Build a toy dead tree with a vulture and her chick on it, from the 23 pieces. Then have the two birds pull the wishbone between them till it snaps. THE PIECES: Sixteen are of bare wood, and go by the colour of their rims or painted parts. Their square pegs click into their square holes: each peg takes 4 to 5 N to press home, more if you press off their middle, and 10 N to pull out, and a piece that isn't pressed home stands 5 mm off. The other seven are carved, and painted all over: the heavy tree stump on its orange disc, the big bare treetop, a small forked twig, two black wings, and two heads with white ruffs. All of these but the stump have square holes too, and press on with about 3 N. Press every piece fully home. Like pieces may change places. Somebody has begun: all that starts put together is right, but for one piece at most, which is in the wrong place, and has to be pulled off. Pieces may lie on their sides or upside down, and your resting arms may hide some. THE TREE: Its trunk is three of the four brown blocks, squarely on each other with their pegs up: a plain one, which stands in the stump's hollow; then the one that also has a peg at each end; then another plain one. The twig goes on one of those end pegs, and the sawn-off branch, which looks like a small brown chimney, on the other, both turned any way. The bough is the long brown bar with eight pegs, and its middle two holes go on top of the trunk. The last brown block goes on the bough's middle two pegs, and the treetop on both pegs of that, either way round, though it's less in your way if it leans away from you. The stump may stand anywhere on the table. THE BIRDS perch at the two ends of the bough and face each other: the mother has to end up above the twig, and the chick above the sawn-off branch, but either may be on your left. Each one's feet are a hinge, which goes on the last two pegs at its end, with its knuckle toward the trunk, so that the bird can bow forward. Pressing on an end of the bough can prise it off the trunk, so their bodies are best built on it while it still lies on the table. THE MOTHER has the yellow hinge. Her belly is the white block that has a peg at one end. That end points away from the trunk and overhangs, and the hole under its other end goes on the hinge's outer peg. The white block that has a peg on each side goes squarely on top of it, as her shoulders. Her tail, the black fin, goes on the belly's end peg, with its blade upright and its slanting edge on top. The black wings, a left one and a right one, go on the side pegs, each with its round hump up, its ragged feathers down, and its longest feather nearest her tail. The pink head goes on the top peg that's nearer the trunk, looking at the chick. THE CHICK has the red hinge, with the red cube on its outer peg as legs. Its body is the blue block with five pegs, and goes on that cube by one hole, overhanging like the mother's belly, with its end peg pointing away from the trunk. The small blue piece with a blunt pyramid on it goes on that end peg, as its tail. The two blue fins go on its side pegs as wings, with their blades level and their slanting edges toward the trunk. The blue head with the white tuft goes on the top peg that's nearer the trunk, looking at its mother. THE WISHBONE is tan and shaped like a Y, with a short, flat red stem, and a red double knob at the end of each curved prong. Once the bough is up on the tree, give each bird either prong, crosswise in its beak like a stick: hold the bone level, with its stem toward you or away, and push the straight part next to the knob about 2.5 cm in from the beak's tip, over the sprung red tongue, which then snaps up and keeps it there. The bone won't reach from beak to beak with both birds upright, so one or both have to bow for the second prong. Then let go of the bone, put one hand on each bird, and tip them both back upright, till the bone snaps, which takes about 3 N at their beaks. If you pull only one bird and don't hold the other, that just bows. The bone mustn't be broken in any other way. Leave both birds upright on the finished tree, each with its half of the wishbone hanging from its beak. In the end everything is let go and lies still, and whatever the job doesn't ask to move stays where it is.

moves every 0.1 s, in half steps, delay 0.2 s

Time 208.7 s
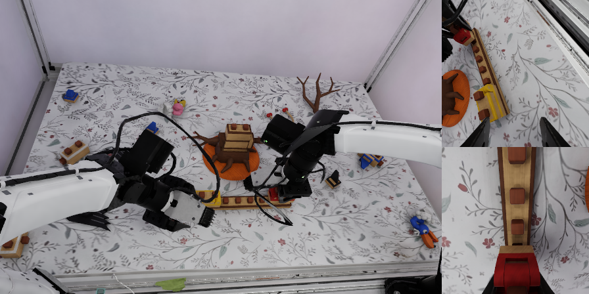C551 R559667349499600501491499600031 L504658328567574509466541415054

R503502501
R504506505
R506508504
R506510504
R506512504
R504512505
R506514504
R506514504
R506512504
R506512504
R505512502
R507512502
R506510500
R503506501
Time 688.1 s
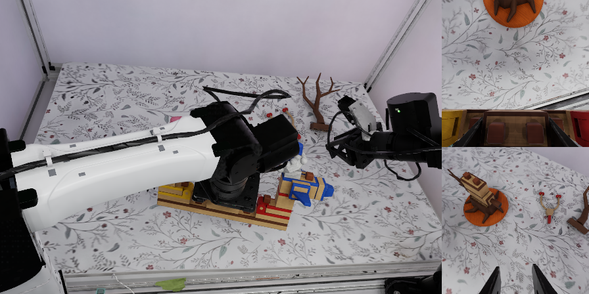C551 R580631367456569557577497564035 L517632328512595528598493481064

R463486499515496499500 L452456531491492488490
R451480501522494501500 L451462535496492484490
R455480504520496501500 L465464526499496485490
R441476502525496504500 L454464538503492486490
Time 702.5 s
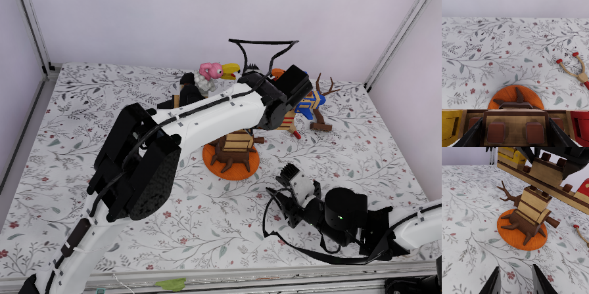C551 R548652349441533574570475567035 L530634389494570571600500508064

L499470509
L502482506
L506492504
L506494504
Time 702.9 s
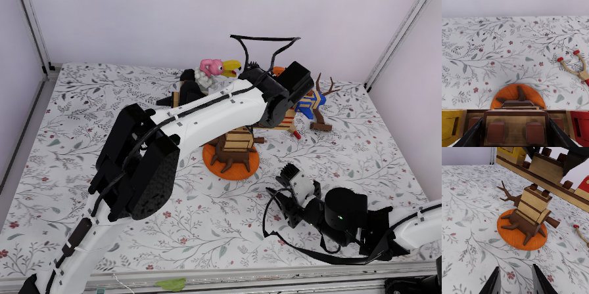C551 R548652349441533574570475567035 L530633388493571570600502507064

L506496504
L504496505
L504496505
L504498505
L504498505
L504498505
L506498504
L504498505
L504498505
L504498505
L504498505
L503498503
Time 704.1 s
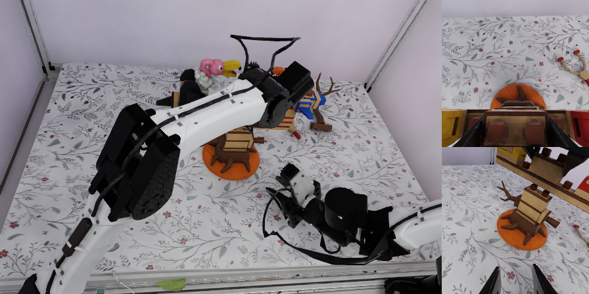C551 R548652349441533574570475567035 L530633388493571570600502507064

hold
hold
hold
hold
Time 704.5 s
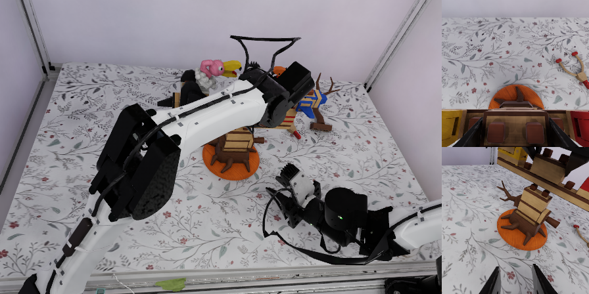C551 R548652349441533574570475567035 L531633389494571570600501508064

L496498501
L496498501
L496498501
hold
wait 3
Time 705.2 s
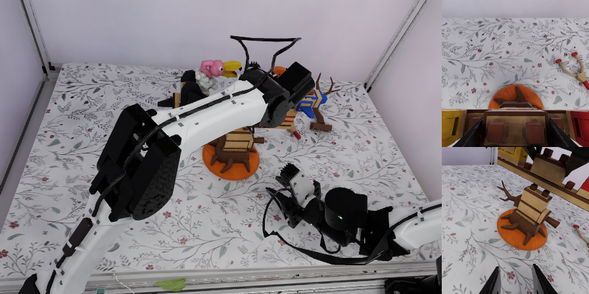C551 R548652349441533574570475567035 L531633389494571571600501508064

hold
L500500500
L500502500
L500504500
L500506500
L500504500
L501502502
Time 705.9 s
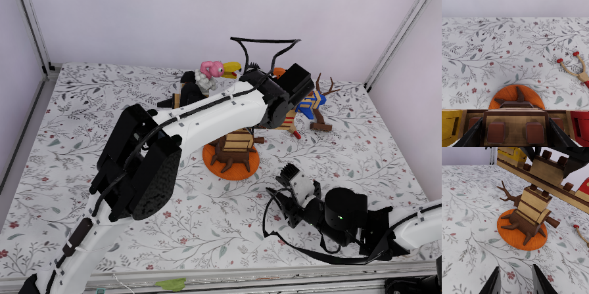C551 R548652349441533574570475567035 L531634389493571570600501508064

hold
hold
hold
L500496500
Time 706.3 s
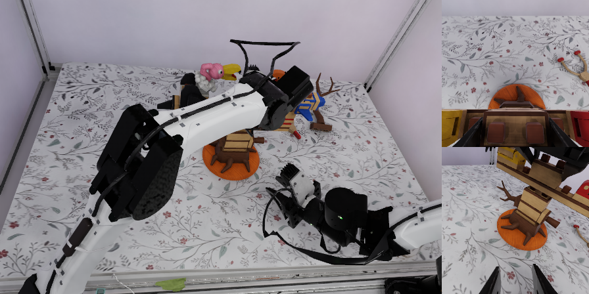C551 R548652349441533574570475567035 L531635389493571570600501508064

hold
L500498500
hold
hold
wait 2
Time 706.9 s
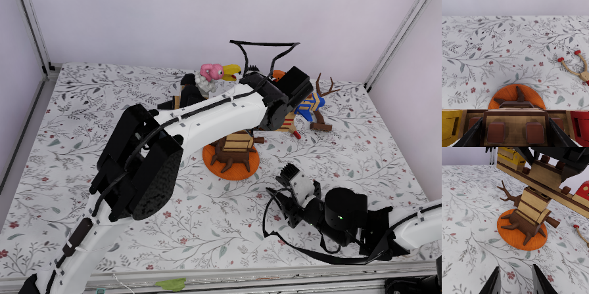C551 R548652349441533574570475567035 L531635389493571570600501508064

L500496500
L500498500
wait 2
L500500500
L500502500
hold
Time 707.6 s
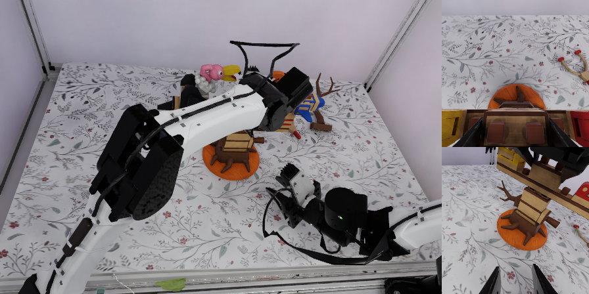C551 R548652349441533574570475567035 L531636389493571570600501508064

hold
hold
L501502496
hold
